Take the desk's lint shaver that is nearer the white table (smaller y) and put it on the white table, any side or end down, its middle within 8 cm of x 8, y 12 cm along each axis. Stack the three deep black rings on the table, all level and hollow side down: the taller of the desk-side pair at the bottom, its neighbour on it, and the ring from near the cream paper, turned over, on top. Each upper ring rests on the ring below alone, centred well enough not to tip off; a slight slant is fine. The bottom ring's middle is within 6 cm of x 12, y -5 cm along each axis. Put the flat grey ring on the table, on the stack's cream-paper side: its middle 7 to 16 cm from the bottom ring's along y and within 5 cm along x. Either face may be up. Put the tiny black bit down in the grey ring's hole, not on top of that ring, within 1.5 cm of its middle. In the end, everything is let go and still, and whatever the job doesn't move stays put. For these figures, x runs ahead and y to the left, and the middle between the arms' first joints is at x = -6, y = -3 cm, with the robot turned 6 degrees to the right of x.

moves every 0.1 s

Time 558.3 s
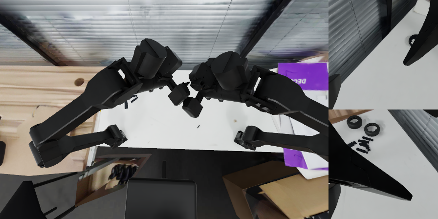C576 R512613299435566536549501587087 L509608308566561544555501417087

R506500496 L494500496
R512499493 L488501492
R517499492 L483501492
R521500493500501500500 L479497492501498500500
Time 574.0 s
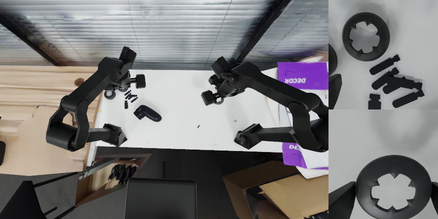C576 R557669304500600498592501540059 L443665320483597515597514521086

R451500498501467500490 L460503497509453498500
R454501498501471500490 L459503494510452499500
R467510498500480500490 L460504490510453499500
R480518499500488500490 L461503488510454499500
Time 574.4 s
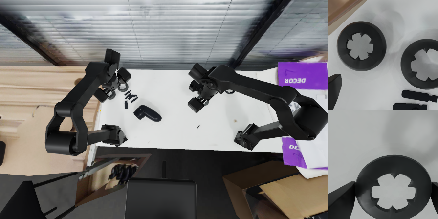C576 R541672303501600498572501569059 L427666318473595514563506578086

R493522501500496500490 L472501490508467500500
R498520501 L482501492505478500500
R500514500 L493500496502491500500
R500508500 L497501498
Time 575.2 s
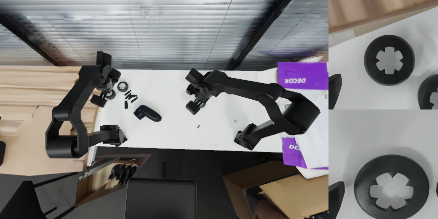C576 R540680303501600498570501571080 L420666316470595512539501592086

R499494501
R499490501
R500483498501497500500
R499478496501494501500
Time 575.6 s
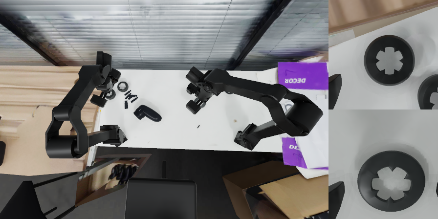C576 R540677303501600498570501571080 L420666316469594512539501592086

R499482487500482501460
R499489479500471500460
R497494473500460500464
R497495469500456500486
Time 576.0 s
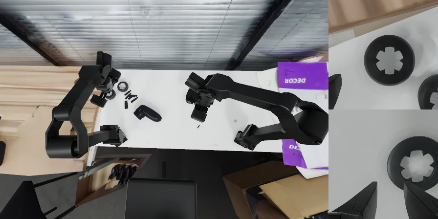C576 R539671296501600499540501591023 L420666316469594512539501592086

R498496468500453500507
R498496468500453500500
R498496468500451500500
R497495467500451500500
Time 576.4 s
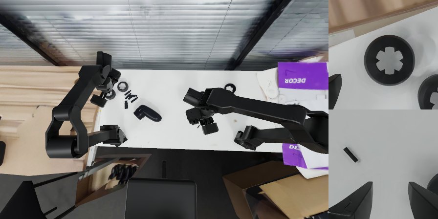C576 R538670282502600499466501594030 L420666316469594512539501592086

R498496469500453500500
R497496471500455501500
R499497479500467500500
R499498486500478500500
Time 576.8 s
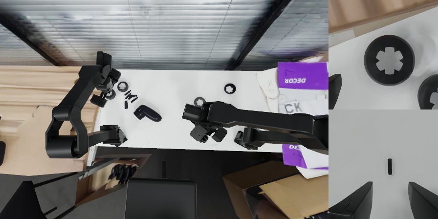C576 R537668271501600500422501563030 L420666316469594512539501592086

R499499495500490500500
R500499498500496501500
hold
hold
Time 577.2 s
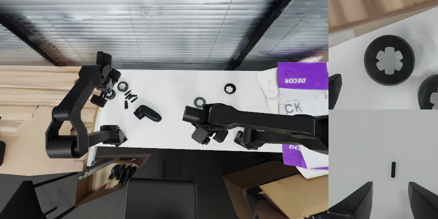C576 R537668271501600500418501558030 L420666316469594512539501592086

hold
hold
R499504502501501500491
R498509502500501500491
R498518504
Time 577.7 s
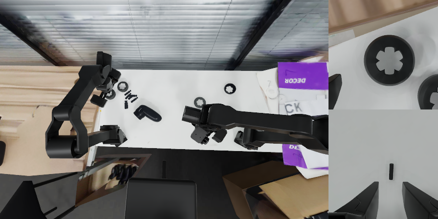C576 R537670271501600500419501559020 L420666316469594512539501592086

R497524504
R498522503
R500517501
R500512501
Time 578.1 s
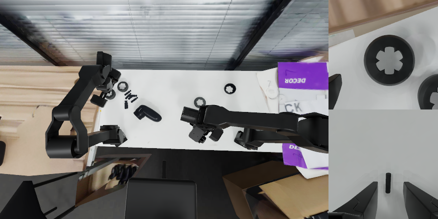C576 R536679272501600500419501559022 L420666316469594512540501592086

R500509500
R500505500
R501504500
R501503500
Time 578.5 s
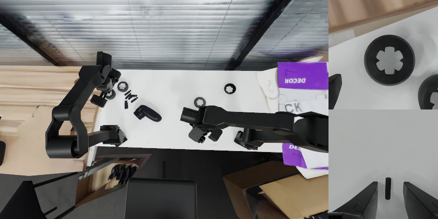C576 R536681272501600500419501559022 L420666316469594512540501592086

hold
hold
hold
hold
R500500499500500500478 L499504501500500500494
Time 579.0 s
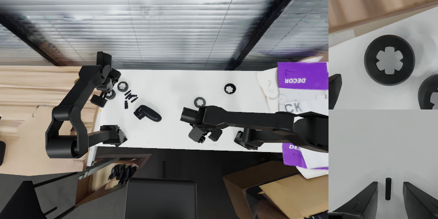C576 R536681272501600500419501559015 L420667316469594512540501592083

R501501499500500499478 L498509501500500500494
R500501499500500499492 L495517502
L493524503
L493525503
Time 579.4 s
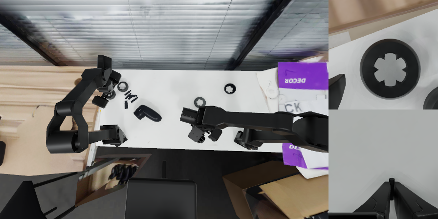C576 R536681272501600500419501559002 L418674316469594512539501592079

L494523503
R500497500 L495516502
R501494500 L497510501
R501486501500502500498 L498505500500500500468
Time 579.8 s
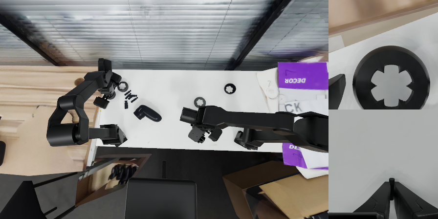C576 R536679272501600500419501559002 L417679317469594512539501592072

R500479502500504501498 L499503500500501500468
R503481513500515500498 L500501500500500500481
R504486521500525500498 L500501499500500500490
R506491531501536500498 L500501500500500500490
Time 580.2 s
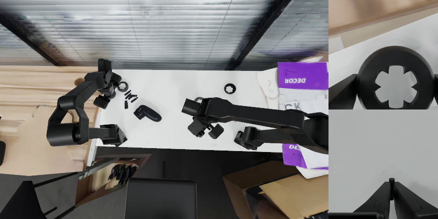C576 R537673278501600500436501577002 L417680317469594512540501592057

R507493537501543500498 L500501499499500500490
R508494541500547500498
R509494540500547500498
R509495538500544500498
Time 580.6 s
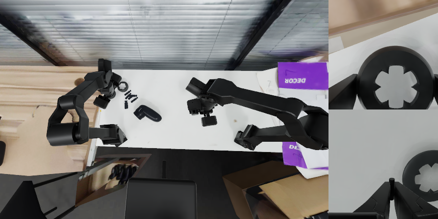C576 R540671292501600499487501599002 L417680317469594512540501592057

R508495536500542500498
R506496526500531500498
R503497517500520500498
R501499507500508500498
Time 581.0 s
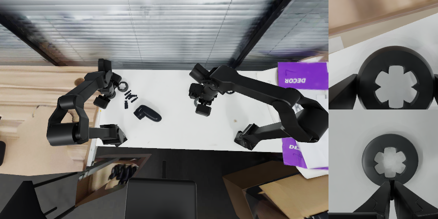C576 R543669302501600499531501595002 L417680317469594512540501592057

R500499503
hold
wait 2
R499504500 L501492500
R497508500 L500484500
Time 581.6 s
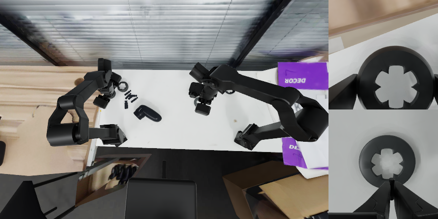C576 R543670303501600499533501594002 L417679317469594512540501592057

R495515500 L503471503501503500490
R495520500 L505464502500505500490
R497519500 L518473508500513499490
R499516500 L528487511500521499490
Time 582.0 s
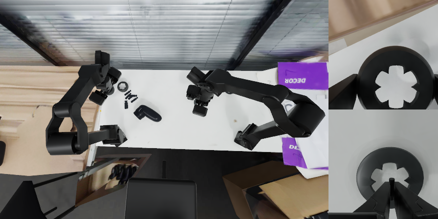C576 R541677303501600499533501594002 L421668319472595515551502586057

R499512500 L537496512499528499490
R500509499 L542498512499531499490
R500505499500500500514 L545499510499532499490
R501503499500500500507 L547499508500532499490
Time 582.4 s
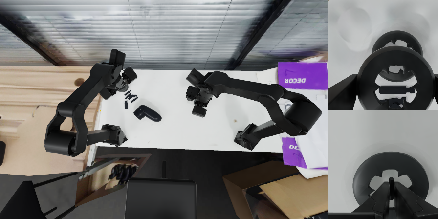C576 R541680303501600499533501594009 L438667323482595524582501557057

R500500500500501500506 L548499505500532499490
R500500500500501499495 L549499503500532499490
R500494500 L550498501500532500490
R500490499 L550498499500532500490
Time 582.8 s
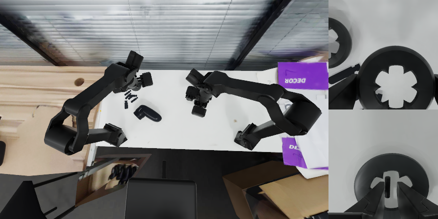C576 R540679303501600499533501594010 L458667323495596528599501516057

R504481501500502500540 L551499495500532500490
R508477504500505500540 L551499493500532499490
R521480510500516500540 L552499489501531499490
R534486515500526500540 L551499487501531499490
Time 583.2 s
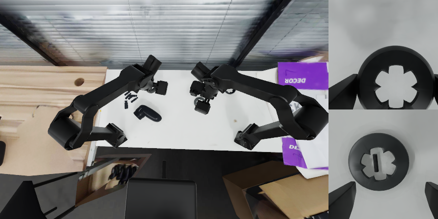C576 R546672306501600498546501589069 L478667319508596528596500472057

R544490518500534500526 L551499483501531500490
R547491520500537500508 L550499482501531500490
R549492521500538500500 L549499478501530499490
R549492521500538500500 L548499475501530499490
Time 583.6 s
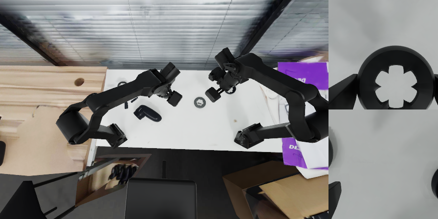C576 R563669313500600498580501560086 L495667313519595523579500439057

R547491520500537500500 L545500474501528499490
R545491519500535500500 L542501474501526499490
R533494514500526500500 L527513481501518499490
R521496509500517500500 L516523488501511499490
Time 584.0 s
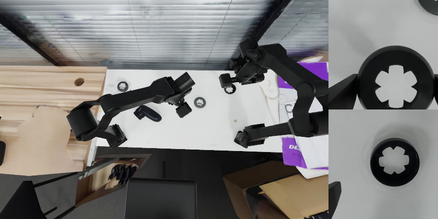C576 R580665321500600498599501515086 L511670302527595516552499414057

R509498504500507500500 L506528495501504500490
R503499502 L502525499
L500517500
L500510501
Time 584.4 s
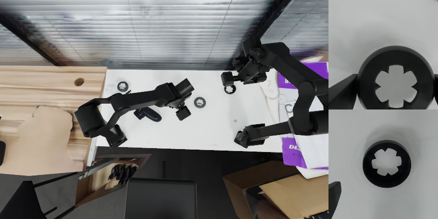C576 R582665321500600499599501511086 L512679301528595515550499413057

L500504501500500500523
L500502500500500500523
L500501500500500500516
hold
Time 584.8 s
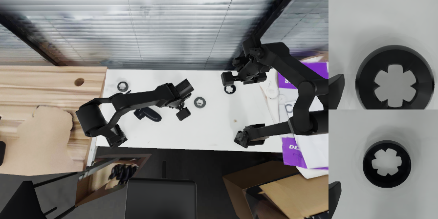C576 R582665321500600498599501511086 L512680301528595515550499413080

hold
hold
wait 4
L499491500
L500484500
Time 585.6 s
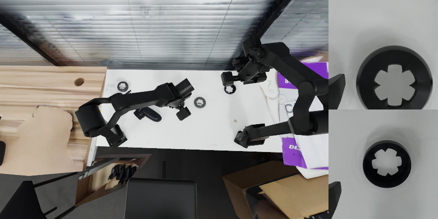C576 R582665321500600498599501511086 L512678301528595515550499413080

L495472504500498500500
L490465507500496500500
L469474517500489499506
L450488526500483499506
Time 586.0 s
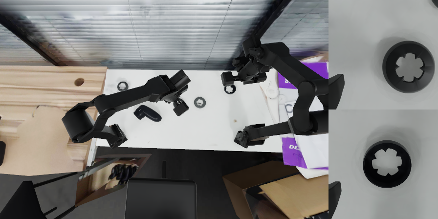C576 R582665321500600498599501511086 L504667306527595518558499419083

L433498530500477501500
L427499529500475501500
L424500525500473500500
L424500521500471500500
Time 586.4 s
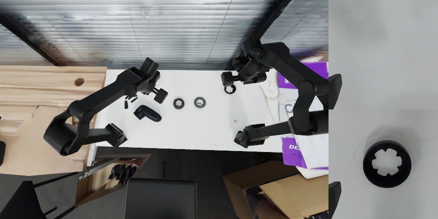C576 R582665321500600498599501511086 L479667317519595526580500441085

L424499516500470500500
L424499513500470500500
L427500508500470500500
L432500504500472500500
